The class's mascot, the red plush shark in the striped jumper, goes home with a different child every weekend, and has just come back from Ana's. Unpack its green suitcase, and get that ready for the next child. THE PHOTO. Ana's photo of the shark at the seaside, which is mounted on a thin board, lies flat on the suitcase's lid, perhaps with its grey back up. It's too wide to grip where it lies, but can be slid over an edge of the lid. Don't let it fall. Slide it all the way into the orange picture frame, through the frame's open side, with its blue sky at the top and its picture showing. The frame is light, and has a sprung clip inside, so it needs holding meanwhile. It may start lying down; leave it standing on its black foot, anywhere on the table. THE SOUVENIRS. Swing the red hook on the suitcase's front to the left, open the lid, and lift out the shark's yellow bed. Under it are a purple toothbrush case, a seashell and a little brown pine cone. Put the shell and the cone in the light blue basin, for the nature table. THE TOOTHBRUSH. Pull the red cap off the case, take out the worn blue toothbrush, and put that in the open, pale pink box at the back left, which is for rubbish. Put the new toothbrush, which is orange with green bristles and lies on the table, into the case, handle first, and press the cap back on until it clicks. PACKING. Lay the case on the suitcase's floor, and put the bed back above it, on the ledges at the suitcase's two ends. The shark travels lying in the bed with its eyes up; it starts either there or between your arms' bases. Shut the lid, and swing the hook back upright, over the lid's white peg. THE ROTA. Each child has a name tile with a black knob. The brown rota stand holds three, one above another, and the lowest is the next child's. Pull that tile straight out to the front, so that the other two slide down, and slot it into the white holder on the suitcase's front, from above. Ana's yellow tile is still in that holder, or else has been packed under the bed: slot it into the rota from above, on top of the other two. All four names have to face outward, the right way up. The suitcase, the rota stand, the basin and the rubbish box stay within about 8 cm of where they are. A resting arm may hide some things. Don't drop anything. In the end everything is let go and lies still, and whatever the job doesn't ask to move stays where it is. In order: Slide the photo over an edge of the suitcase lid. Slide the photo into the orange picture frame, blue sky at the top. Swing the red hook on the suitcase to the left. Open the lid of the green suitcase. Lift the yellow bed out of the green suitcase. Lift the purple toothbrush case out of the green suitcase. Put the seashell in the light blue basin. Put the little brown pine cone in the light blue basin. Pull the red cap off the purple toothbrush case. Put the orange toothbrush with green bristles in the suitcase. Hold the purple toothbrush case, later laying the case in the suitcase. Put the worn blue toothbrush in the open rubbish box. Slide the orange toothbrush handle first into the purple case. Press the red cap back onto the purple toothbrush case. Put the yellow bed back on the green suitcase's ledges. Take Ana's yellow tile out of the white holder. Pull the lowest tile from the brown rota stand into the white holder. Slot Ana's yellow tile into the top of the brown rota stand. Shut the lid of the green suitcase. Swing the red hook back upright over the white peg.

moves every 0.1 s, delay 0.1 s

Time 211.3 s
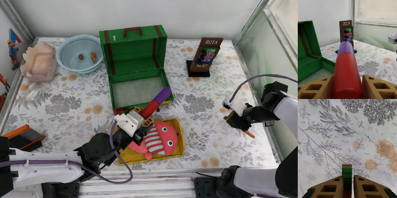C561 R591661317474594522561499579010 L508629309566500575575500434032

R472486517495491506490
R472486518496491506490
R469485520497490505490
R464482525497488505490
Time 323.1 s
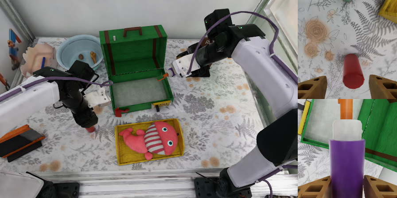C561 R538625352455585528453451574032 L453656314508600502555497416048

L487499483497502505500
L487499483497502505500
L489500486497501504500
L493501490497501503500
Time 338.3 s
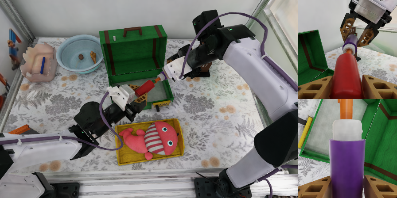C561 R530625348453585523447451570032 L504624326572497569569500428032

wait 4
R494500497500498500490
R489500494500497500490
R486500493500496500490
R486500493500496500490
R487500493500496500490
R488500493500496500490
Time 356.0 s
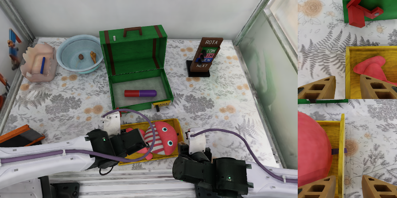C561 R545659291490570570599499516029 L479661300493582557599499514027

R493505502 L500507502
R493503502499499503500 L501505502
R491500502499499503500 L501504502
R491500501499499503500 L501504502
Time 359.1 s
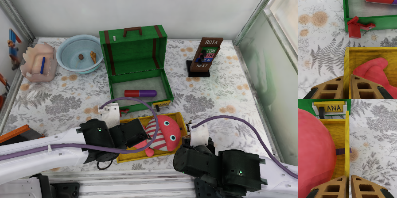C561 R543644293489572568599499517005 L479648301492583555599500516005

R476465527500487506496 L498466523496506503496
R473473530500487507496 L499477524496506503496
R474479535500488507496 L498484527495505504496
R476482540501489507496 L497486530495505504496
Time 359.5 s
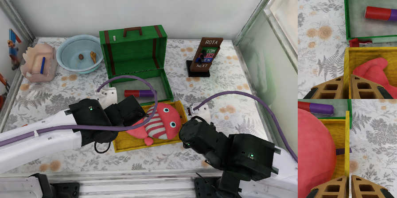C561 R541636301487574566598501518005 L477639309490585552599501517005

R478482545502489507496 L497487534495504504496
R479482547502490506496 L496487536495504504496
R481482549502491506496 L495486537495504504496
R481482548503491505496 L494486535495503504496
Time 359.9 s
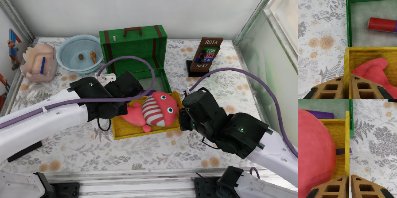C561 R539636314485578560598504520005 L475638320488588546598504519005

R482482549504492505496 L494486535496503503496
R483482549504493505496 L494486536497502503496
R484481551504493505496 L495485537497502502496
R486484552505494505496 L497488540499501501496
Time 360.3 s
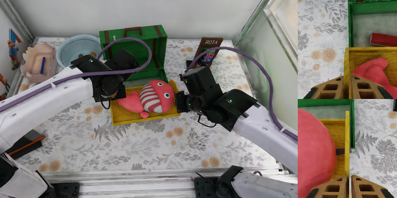C561 R537635327482581556597507521005 L473637332485590541598507520005

R487487552506495504496 L500490542501501500496
R487489546507496505496 L501492539503501499496
R488496538507497504496 L502499533503501499496
R489501530507497504496 L503503526504501499496
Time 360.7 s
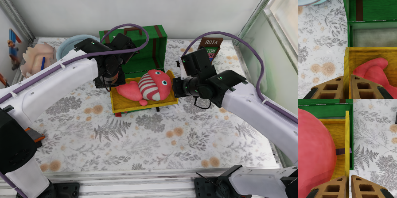C561 R536636340481583553597508522005 L471638343484591539597508521005

R491502526508497503496 L504505523504501499496
R492498523508498503496 L505501520505502498496
R493498520508498503496 L503499518505501499496
R493499518507498503496 L502499516505501499496
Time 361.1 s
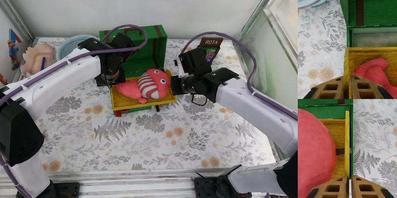C561 R535640343481583552597508523005 L471642347484591538597509522005

R493501517507498502496 L501500516505501500496
R494502516506498502496 L501501515504501500496
R494503515506498502496 L500502514504501500496
R495504514505499502496 L500502513504500501496
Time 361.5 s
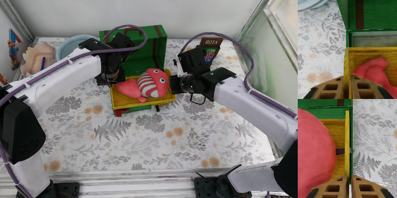C561 R535642345481583553597508523005 L470643349484591538597508522005

R496505513505499502496 L499503512503500501496
R496504512504499502496 L500501511503500501496
R496502510505499502496 L500500510503501501496
R496500510505499502496 L500497509504501501496
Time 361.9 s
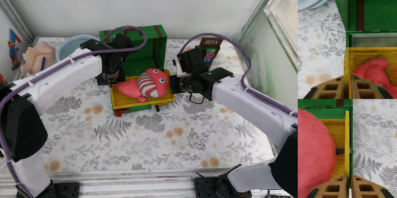C561 R535644346481583552597508523005 L470645350483591538597509522005

R497499509505499501496 L500496509504501501496
R497499509505499501496 L500496509504501500496
R497498509505499501496 L500496509504501501496
R497498509505499501496 L500497508504501500496
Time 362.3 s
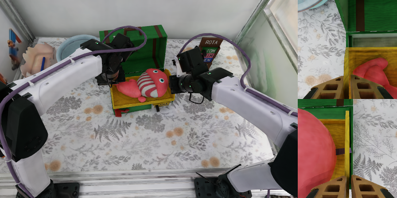C561 R535644347480583553597509523005 L470645350483591538597509522005

R497498507504499501496 L501497507503500500496
R498498505503499501496 L501498505
R498498503 L502498503
R498498502 L502498501
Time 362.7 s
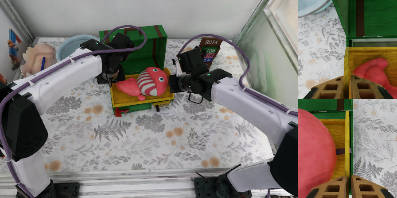C561 R534644348480581555597509523005 L470645352482590540597509522005

R498498501 L501499501
R498498501 L501498500
R498498501 L501499500
R498498501
R498498501
R498498501
R498498501
R498498501
R498498501
R498498501
R498498500
R499498500
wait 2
R500500503 L504498504501501499496
R501503505501499500496 L506496509502501498496
R502504507 L507498510
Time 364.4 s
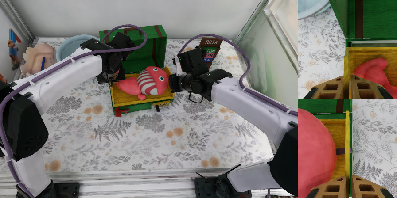C561 R535644349480580556597509523005 L470644353482589541597509522005

R501506506 L507501509
R503506506500500498496 L508501508502500496496
R506506506500500497496 L511499509503501495496
R505503504500501495496 L510501507503501493496
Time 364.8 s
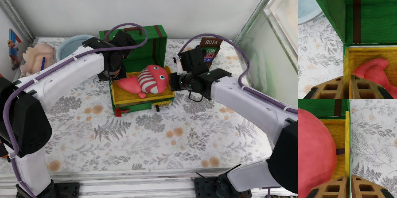C561 R535645351479580557597509523005 L470645355482589542597510522005

R503502502500501493496 L507502505504501491496
R503502501500502491496 L507506505504501489496
R504503500499503490496 L506509505505502489496
R502497502502503491496 L504507505506501490496
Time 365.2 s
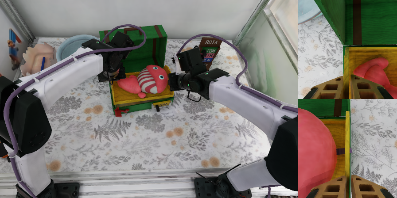C561 R534646352481580557597507523005 L470647356484589542597507522005

R499494505504503493496 L502506505506500492496
R500494505507503496496 L503503504508500494496
R501493504509503498496 L504500504510500496496
R502495504510503499496 L504498504511499497496
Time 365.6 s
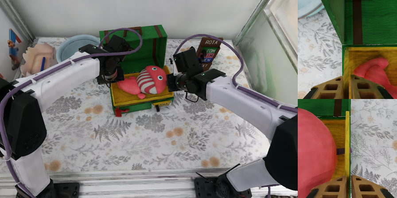C561 R534646352485579559597502523005 L469650356488589544598503522005

R502496503511503501496 L502496504512499498496
R502497502511503501496 L501495504512498499496
R502497502511503501496 L501496504512498499496
R502498502508502500496 L501498503509499498496
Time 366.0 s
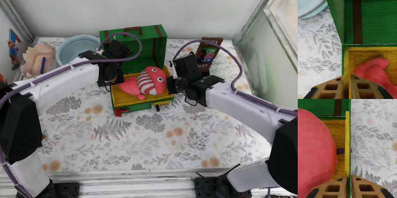C561 R534647351484576563597501523005 L469651356488586549598502522005

R502500501506502500496 L501501502507499498496
R502501500504501500496 L501503501505499498496
R502503499503501500496 L501504500504500499496
R502506497 L500506498503500499496
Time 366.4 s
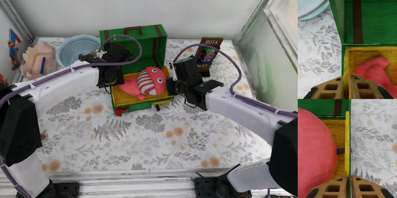C561 R534648351484574566597501523005 L469652356487585551598501522005

R502508496501500500496 L500509497
R502508495 L500509496
R502507495 L500508496
R502506495 L500507496
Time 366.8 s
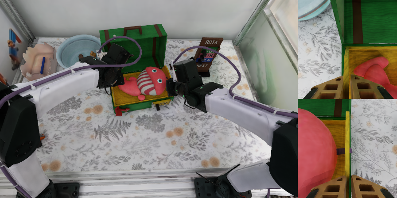C561 R534649352484572568597500523005 L469652356488584553598500522005

R502506495 L500507496
R502506495 L500507496
R502506495 L500507496
R502506495 L500507496
R502506495 L500507496
R502506495 L500507496
R501504496500500500514 L499504497502501500514
R500502498502500500505 L498502499504501501505
R500502498502500500511 L498501498504501501512
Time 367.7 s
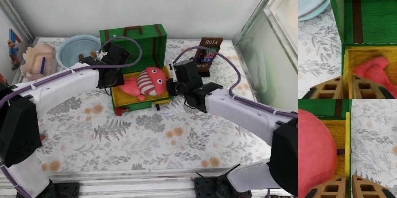C561 R534649352483571568597500524010 L469653356488584553598500522010

R501504496500501500505 L497499497504500501506
R502505494498503501505 L496496496503498500505
R503505492495504501500 L496493496502496500500
R507497483492506500500 L496480488500499500500
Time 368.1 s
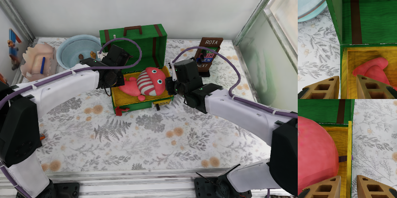C561 R533647353482568571597499526018 L470653356488583554598501520018

R512488474490507498500 L497468481499501501500
R511476467494508500500 L497460469500507500500
R510463466500510503500 L498456461502512498500
R509467471502510504500 L497465462502512498500
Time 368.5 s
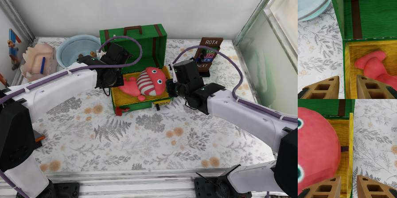C561 R533644348483570569597499525018 L470647353489584554599502517018

R506488469501510504507 L493482456499513500508
R504510467498509502507 L490496452497514501508
R500522463497508502500 L487501446497515502505
R502516472498508503500 L490497456498512500500
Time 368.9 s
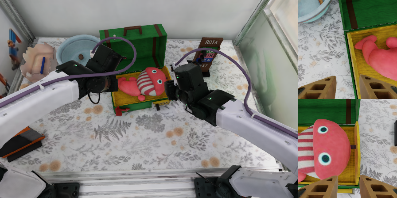C561 R530638341481566573597502524024 L468639341497582557600501505026

R499516479500509503500 L491495458500512500500
R496520483500509503500 L489499457499513500500
R492528481499508503500 L486504450498514501500
R495529484498508502500 L488502458498512501500
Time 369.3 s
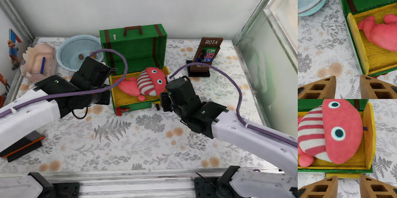C561 R526644333480566572597503524024 L465637330503582557600502493026

R499530486497507500500 L490500464500510499500
R502527487497506498500 L491501470501507499500
R503525486497505498500 L491503472501506498500
R504523487497505498500 L493502476502505498500
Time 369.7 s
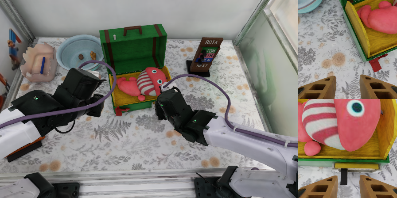C561 R522651329479567571597503526024 L462634321508580559599502484026

R506521489497505497500 L494503480502504498500
R507519490497506497500 L495504482501503498500
R508518491497506497500 L495505484501503498500
R509518491496506497500 L495505485
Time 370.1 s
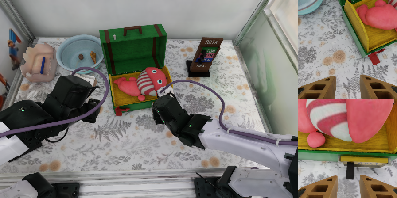C561 R520654326478568570596502527024 L460632317511578562598501481026

R510519491496505497500 L496506485500502498500
R509519490496505497500 L497505485500502498500
R510517490496505497500 L497507486
R510515492497506497500 L497508488
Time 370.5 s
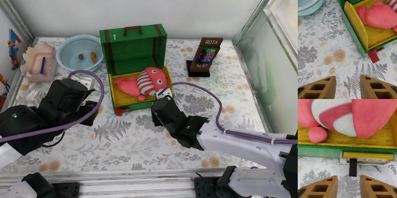C561 R519656325478569569596502528024 L459631315513576563598501479026

R511512494497506497500 L497509490
R512512494497506497500 L498510491
R513512494497506497500 L498509491
R513512494497506497500 L498509491
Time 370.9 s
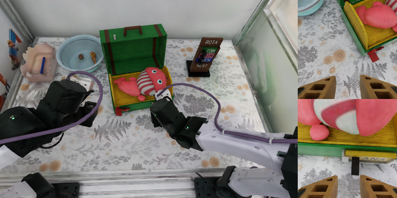C561 R519657325478569569596502528024 L459631314513576563598501479026

R511511495497505497500 L499506493
R509508496497504498500 L500503496
R507506496498503498500 L501502498
R505505496498501498500
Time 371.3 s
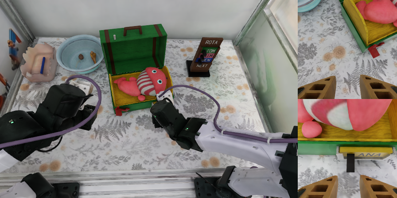C561 R521658324482569570597502524024 L458633312514577562598500478026

R504504497
R502502498
hold
hold
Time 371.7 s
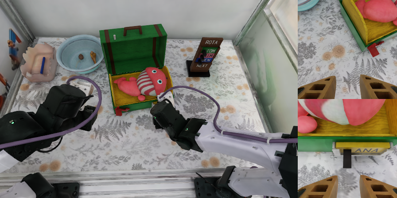C561 R522660323483571569597501523024 L459633312514577562597500478026

hold
hold
R493501511501498501500
R488502519502496503500
R483502525503495504500
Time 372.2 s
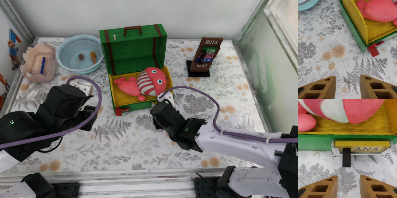C561 R523661323485572568597499523024 L459633312514577562598500478026

R479494527504494507500
R479491523505495508500
R480489520505497508500
R483491517504498507500
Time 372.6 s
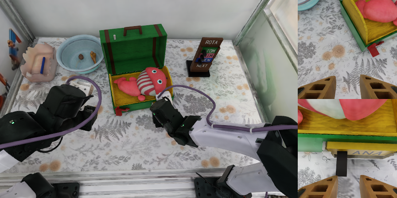C561 R523666327485573567597497524024 L459633312514577562598500478026

R486493516503499506500
R487493516504499506500
R487493516504499506500
R488493515504499505500
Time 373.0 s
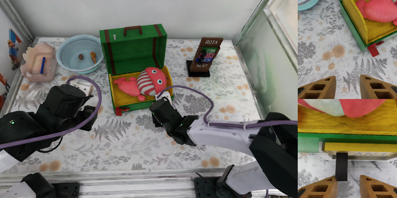C561 R523668328486574566597497524024 L459633312514577562598500478026

R489493515503500505500
R489491514503499505500
R489490514504499505500
R489489513504499505500
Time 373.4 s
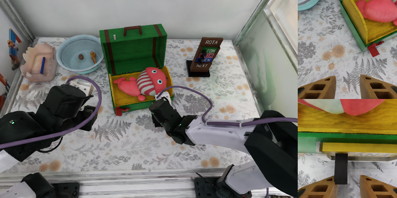C561 R523670328487574566597496524024 L459633312514577562598500478026

R489489514504499505500
R489489513504499505500
R489489513504499505500
R489489512504499505500
R490491508503499504500
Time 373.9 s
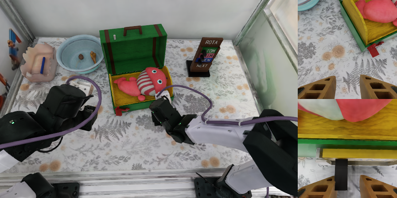C561 R522669330486573567597497523024 L459633312514577562598500478026

R493495504501499503500
R496499500
R498501499
hold
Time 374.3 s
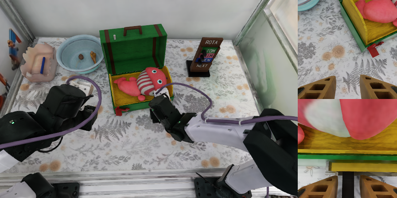C561 R520667332483571569597500524024 L459633312514577562598500478026

hold
hold
hold
R501500499500500500476
